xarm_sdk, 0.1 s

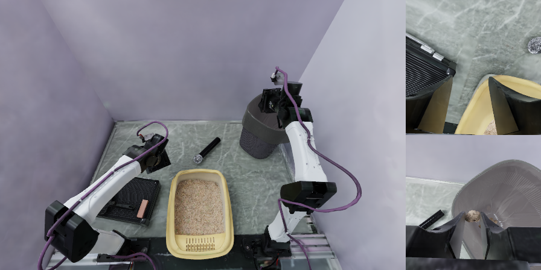R 534 -315 368, 92 10 -38, 12 -99 2, 27. L 321 176 167, 52 11 -85, 38 -92 11, 59. Camera -50 -2 858, 63 -4 -78, -3 -100 3
right.set_servo_cartesian([534.1, -315.0, 368.0, 177.1, -67.5, 9.4])
right.set_gripper_position(257)
left.set_servo_cartesian([321.3, 175.6, 167.1, 172.5, -31.1, 26.7])
left.set_gripper_position(569)

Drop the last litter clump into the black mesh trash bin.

right.set_servo_cartesian([561.1, -354.7, 370.7, 177.7, -69.6, 1.1])
right.set_gripper_position(0)
left.set_servo_cartesian([321.6, 175.5, 167.3, 172.5, -31.1, 26.6])
left.set_gripper_position(568)
